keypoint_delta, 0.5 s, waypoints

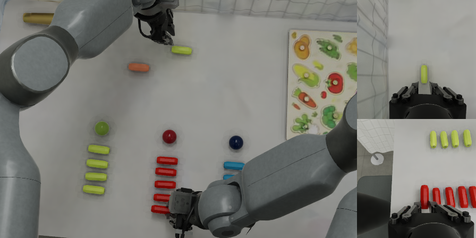R -25 1291 86, -36 93 3, 9 0 100, 18. L -17 1254 503, 26 97 -2, -13 1 -99, 26. Camera 1331, 0 97 23, 100 0 0

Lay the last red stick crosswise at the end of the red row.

R501523500501500518498500483 L525563495499500494500501503
